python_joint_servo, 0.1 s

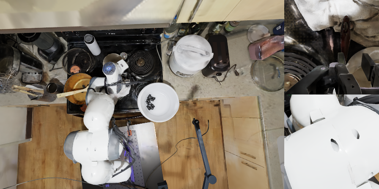R joints -11 20 -2 -127 -2 156 6, 579 -134 88, 15 -5 -99, 31 95 0, 30. Camera 261 -240 1250, 12 -2 -99, -19 -98 0
arm.servo_j([-0.185, 0.347, -0.039, -2.213, -0.038, 2.723, 0.106])
arm.gripper.move(0.030)

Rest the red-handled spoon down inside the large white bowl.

arm.servo_j([-0.183, 0.381, -0.044, -2.204, -0.045, 2.770, 0.108])
